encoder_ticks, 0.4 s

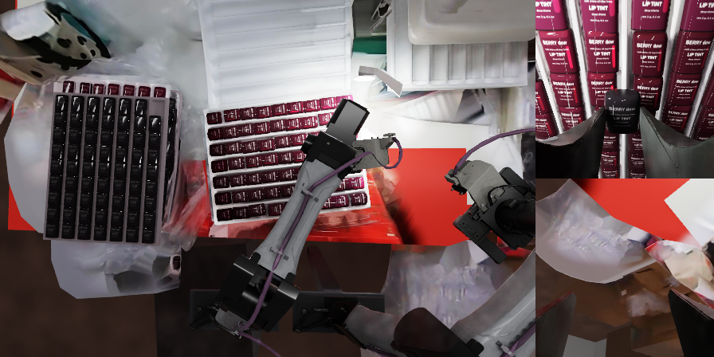R joints -43 109 110 -91 0 -90, 228 -395 281, -2 1 -100, 73 -68 -2, 87. L joints -30 121 98 -57 11 53, 368 -84 151, 5 -25 -97, -99 -12 -2, 30. Camera 295 -2 939, 4 6 -100, 0 -100 -6
1558,3291,3298,1007,2050,1022,87,1712,3425,3161,1400,2174,2646,30

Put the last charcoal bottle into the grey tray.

1558,3291,3298,1007,2050,1022,87,1715,3390,3178,1388,2177,2645,25
